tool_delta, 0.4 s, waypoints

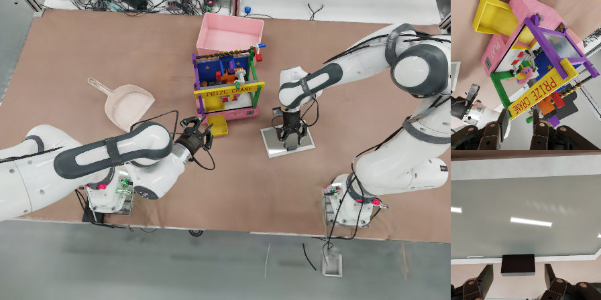R 322 1058 387, 16 72 -68, 98 -1 22, 64. L -64 796 378, 42 43 80, -67 -46 59, 30. Camera 1090, 1 95 32, 100 -1 0

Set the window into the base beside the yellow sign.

R502499511500499500499 L500500500500500500501
